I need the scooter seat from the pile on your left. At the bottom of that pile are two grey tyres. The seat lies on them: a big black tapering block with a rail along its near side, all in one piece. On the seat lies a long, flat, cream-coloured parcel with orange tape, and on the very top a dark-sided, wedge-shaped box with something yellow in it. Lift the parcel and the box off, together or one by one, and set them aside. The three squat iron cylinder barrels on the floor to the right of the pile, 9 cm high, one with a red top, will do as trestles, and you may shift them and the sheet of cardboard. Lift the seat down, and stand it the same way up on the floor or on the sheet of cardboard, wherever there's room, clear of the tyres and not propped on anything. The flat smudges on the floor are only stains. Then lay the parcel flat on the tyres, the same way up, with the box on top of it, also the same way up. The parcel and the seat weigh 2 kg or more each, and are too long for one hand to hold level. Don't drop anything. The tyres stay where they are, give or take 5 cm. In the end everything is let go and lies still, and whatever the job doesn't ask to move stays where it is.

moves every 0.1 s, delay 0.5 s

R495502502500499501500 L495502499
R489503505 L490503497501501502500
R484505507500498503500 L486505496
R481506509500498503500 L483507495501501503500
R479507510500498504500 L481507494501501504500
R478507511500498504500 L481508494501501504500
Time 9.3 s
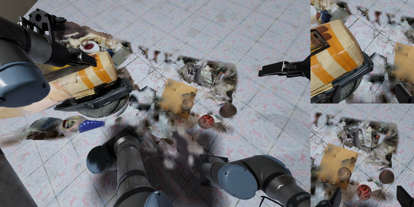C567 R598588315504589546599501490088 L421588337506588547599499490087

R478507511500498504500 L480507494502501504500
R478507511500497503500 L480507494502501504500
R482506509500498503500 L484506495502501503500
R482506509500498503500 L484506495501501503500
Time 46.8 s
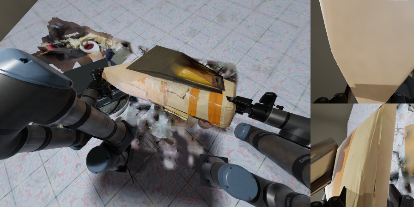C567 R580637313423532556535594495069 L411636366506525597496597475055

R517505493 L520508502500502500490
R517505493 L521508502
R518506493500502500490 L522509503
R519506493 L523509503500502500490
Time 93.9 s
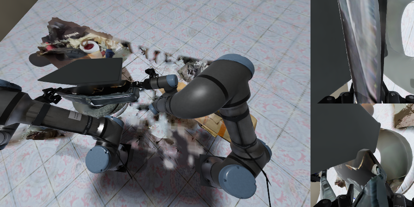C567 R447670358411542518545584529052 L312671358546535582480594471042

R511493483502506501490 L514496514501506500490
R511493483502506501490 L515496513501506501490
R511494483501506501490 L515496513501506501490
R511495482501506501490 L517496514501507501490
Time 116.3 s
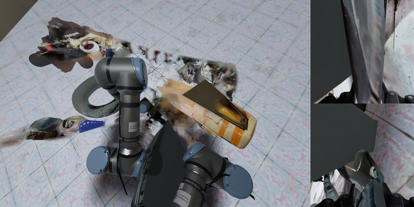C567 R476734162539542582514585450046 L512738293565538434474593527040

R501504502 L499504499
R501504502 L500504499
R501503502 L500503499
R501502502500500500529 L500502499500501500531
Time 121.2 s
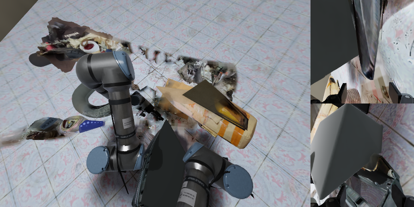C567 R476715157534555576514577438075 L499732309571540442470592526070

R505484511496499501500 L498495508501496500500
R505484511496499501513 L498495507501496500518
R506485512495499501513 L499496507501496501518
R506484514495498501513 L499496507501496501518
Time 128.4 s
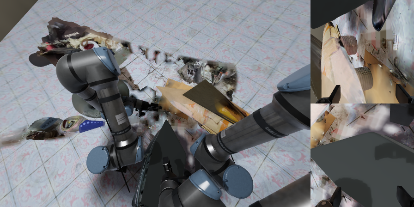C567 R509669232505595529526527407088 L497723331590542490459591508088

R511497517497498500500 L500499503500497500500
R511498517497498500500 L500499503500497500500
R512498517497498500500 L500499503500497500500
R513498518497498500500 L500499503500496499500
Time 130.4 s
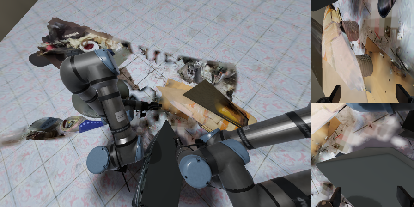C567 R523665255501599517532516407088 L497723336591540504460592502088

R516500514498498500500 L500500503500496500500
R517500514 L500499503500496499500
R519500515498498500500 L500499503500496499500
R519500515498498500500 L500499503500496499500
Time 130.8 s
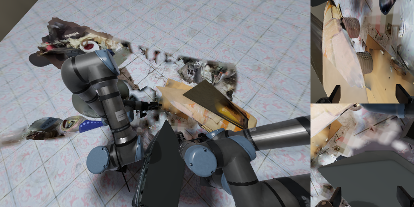C567 R527665259501599514534513407088 L497722337592540507460592501088

R519501515498498500500 L500499504500496499500
R519501516498498500500 L500499504500496499500
R519501516498498500500 L500499504500496499500
R516501513 L500499503500497500500
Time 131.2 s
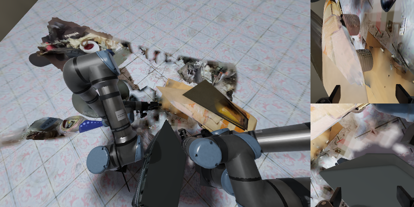C567 R531664263500599513535512407088 L497722338591539510460592500088

R517501512498498500500 L499499503500496500500
R518501511 L499499503500496500500
R519501512499498500500 L499499503500496499500
R520501512499498500500 L500499503500496499500
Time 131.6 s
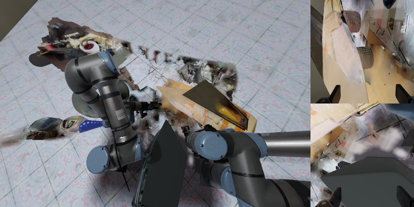C567 R535664266500599512536511408088 L497722339591539513461592499088

R521502512 L500499503500496499500
R521502512499498500500 L500499504500496499500
R521502513499498499500 L500499504500496499500
R521502513499497499500 L500499504500496499500
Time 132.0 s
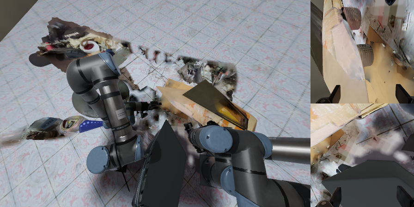C567 R539664269499599510538510408088 L497722339591539516461592498088

R518502510 L500499503500496499500
R518502510 L500499503500496500500
R519502509 L500499503500496500500
R521503509499498500500 L500499504500496500500
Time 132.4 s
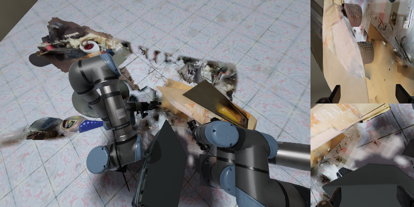C567 R544664273499600510539509408088 L497722340590538519462592497088

R522503509 L500499504500496499500
R523503509 L500499504500496499500
R523503509500498500500 L500499504500496499500
R523503509 L500499504500496499500
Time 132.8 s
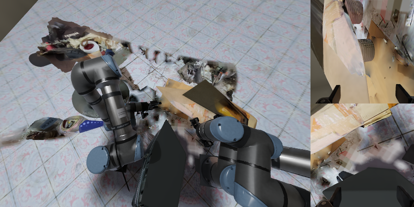C567 R548664276499600509541509409088 L497722341590538522462592495088

R523503509500498500500 L500499504500496499500
R519503507 L500500503500497499500
R520503506500498500500 L500500503500497500500
R520503506 L500499503500497500500
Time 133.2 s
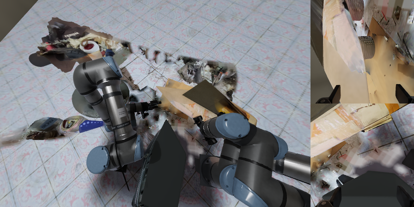C567 R553665278499600509542509410088 L497722342589538525463593494088

R522503505500498500500 L500499504500496500500
R523503505501498500500 L500499504500496500500
R524504505 L499500504501496499500
R524504505501497500500 L499500504501496499500
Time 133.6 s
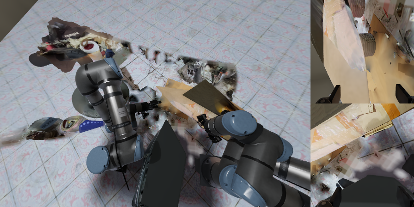C567 R559665280498600509543509410088 L497722343589537528464593493088

R524504505 L500500504501496499500
R524503505 L500499504500495499500
R520503504501498500500 L500499504500496499500
R520503503 L500499504500496500500
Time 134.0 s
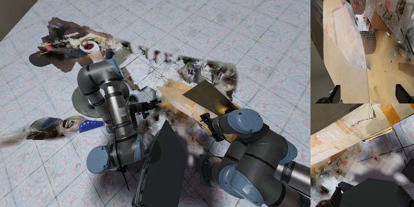C567 R564666282498600510545510411088 L497721344588537531464593492088

R521504503502498500500 L500499504500496500500
R522504502 L500500504500496500500
R523504502502498501500 L500500504500496500500
R524504501502498501500 L499500504500496499500
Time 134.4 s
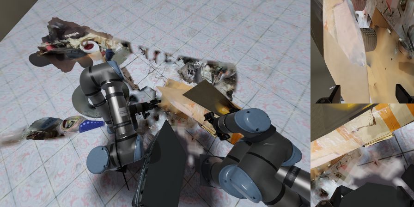C567 R569666283498599511546510412088 L496721345587536534465593491088

R524504501502498501500 L499499504500496499500
R525504501502498501500 L499499504500496499500
R525504501502498500500 L500499504500496499500
R521504501 L500500503500496500500
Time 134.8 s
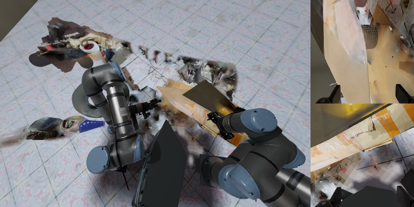C567 R574667284497599512548512413088 L496721346586536537465593490088

R520504500502498500500 L500500503500496500500
R520504499503498501500 L500500503501496500500
R522505498503498501500 L500500504501496500500
R523505498503498501500 L500499504501496500500
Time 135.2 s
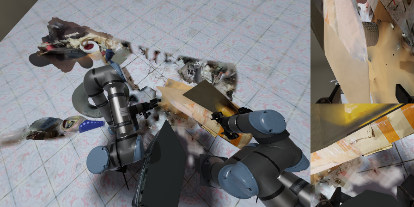C567 R579667285496599514549514414088 L496721347585535540466594489088

R524505498503498501500 L500499504500496499500
R524505498503497501500 L500499504500496499500
R524505498503497501500 L499500504500496499500
R524505498503497501500 L499500504500496499500
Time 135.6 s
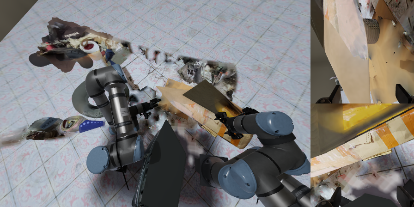C567 R584668285496599516550516415088 L496721348584535542467594488088

R520505498503498501500 L499500503500496500500
R520505497503498501500 L500500504500496500500
R520505497503498502500 L500499504500496500500
R522506496503498502500 L500499504500496500500
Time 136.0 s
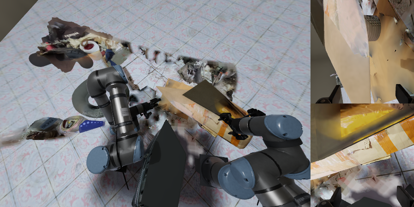C567 R591669285494598519551520416088 L496721349582534546468594487088

R523506496504498502500 L500499504500496499500
R523506495504498502500 L500500504500496499500
R523506495504498502500 L500500504501496499500
R523506495504498502500 L500500504501496499500
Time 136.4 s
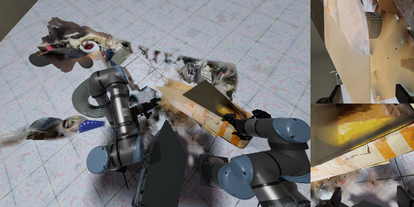C567 R595670285493597522553522418088 L496721350581534548469594486088

R524506495504498502500 L500500504501496500500
R519505496503498501500 L500500503500496500500
R519506496503498502500 L500499503500496500500
R519506496504498502500 L499499503500496500500
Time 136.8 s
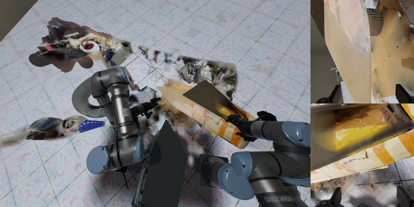C567 R601671284491596525554526420088 L496720351579534551470594485088

R520507495504498502500 L499499504500496499500
R521507495505498502500 L499499504500496499500
R522508494505498502500 L500500504500496499500
R522508494505498502500 L500500504500496499500
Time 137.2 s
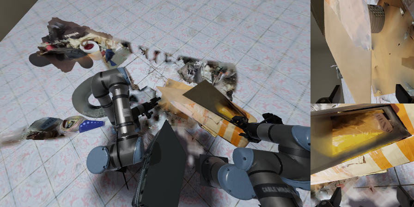C567 R607672283489595528554530422088 L496720352577533554470594485088

R522508494505498503500 L500500504500496500500
R523508494505498503500 L500500504500496500500
R518506496504499502500 L500500504500496500500
R519506496504499502500 L500499504501496500500
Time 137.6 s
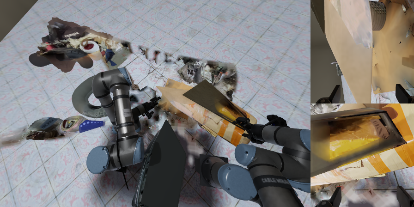C567 R612673282487594532555533424088 L495720353576533557472594484088

R519506496504498502500 L500499504501496499500
R520507495505498502500 L500499504501496499500
R521508495505498503500 L499499504500496499500
R522508494506498503500 L499500504500496499500
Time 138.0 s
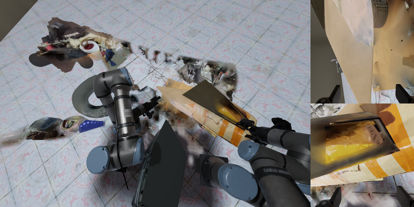C567 R616675281485593535556537426088 L495720354574532559472595483088

R522508494506498503500 L499500504500495500500
R522508494506498503500 L500500504500495500500
R522508494506498503500 L500499504500495500500
R518507496505498502500 L500499503500496500500
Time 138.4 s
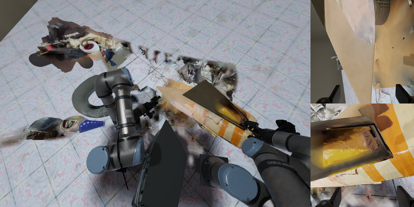C567 R621677280483591538556541428088 L495720355572532561473595483088

R518508496505498502500 L500499503500496499500
R518508496505498503500 L500499503501496499500
R519509495506498503500 L500500504501496499500
R520510494506498503500 L500500504501496499500
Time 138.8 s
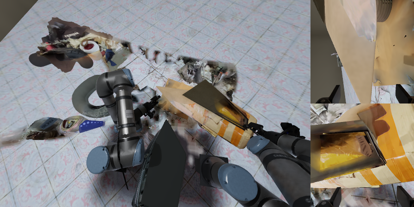C567 R627679278479588542556546431088 L495720356570532564474595481088

R521510494506498503500 L500500504500496499500
R521511494506498503500 L500500504500496499500
R521511494506498504500 L500499504500495500500
R521511494507498504500 L500499504500495500500
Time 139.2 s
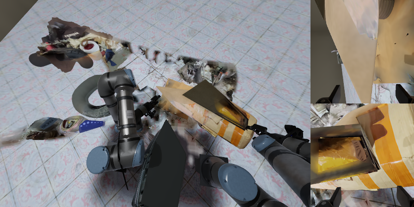C567 R631680277477586545556550434088 L495720357568531567475595481088

R517509495505498503500 L500499503500496500500
R517509495505498503500 L500499503501496499500
R517510495505498503500 L499499504501496499500
R518511495506498503500 L499499504501496499500
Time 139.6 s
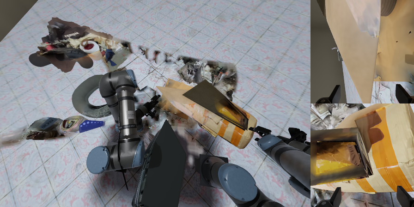C567 R635683276474583549556554437088 L495720358566530569477595480088

R519512495507498504500 L500500504501495499500
R519513495507498504500 L500500504500495499500
R519513494507498504500 L500500504500495499500
R519514494507498504500 L500499504500495499500
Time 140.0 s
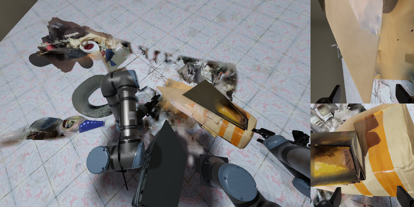C567 R641685275471580553555559441088 L495719359563530572478595480088

R520514494507498504500 L500499504501495500500
R516511495506498503500 L500499503501496500500
R516512496506498503500 L500499503501496500500
R516513496506498504500 L500499503501496499500
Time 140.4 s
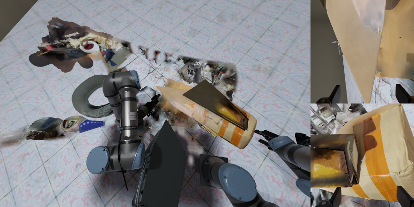C567 R645688273468576556554564445088 L495719360560529574479596479088

R516514496506498504500 L500500503500495499500
R517515496507498504500 L501500504500495499500
R518516496507498504500 L501500504500495499500
R518516496507498504500 L501500504501495499500
